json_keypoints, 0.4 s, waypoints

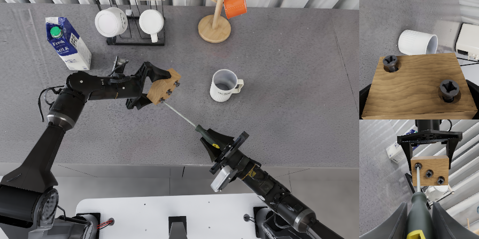R 227 -92 159, 71 70 -2, 44 -41 80, 27. L 376 46 181, 26 -82 -52, 34 -43 84, 88. Camera 66 1 789, 33 -2 -94, -3 -100 1
{"right": {"points": [141.9, -176.5, 162.2, 216.8, -82.2, 140.7, 237.3, -101.7, 178.2]}, "left": {"points": [345.0, 143.8, 243.3, 394.2, 22.9, 226.5, 357.7, 69.1, 135.7]}}

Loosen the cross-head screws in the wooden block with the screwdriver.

{"right": {"points": [139.7, -171.9, 163.0, 220.5, -83.0, 153.7, 228.6, -90.9, 170.2]}, "left": {"points": [353.5, 168.7, 245.8, 401.6, 58.6, 212.9, 376.2, 84.8, 156.5]}}
